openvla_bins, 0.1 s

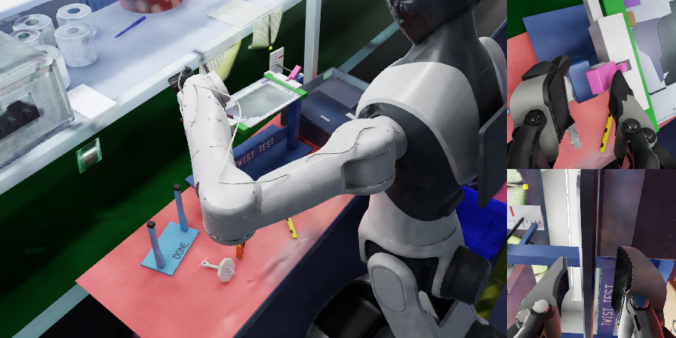R 333 -141 1610, -66 -55 51, -1 69 73, 34. L -119 -145 1296, -4 6 100, 84 -53 7, 27. Camera 1140, 0 -72 -69

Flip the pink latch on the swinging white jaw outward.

131 130 126 128 128 128 73 128 128 128 128 128 128 56
